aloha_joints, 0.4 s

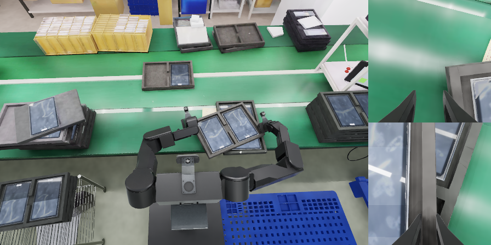R joints -38 64 48 -54 -66 36 39, 461 -549 73, 47 19 -86, 35 -94 -2, 17. L joints 55 1 -79 78 30 88 -88, 489 -38 119, 43 7 -90, 22 -97 3, 32. Camera -159 34 1309, 48 -3 -88, -5 -100 1
[0.967, 0.019, -1.378, 1.359, 0.530, 1.542, -1.531, 0.32, -0.662, 1.120, 0.842, -0.939, -1.149, 0.624, 0.678, 0.17]

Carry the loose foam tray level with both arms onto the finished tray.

[0.848, -0.184, -1.249, 1.630, 0.595, 1.450, -1.346, 0.32, -0.749, 1.075, 0.851, -0.747, -1.095, 0.735, 0.662, 0.00]
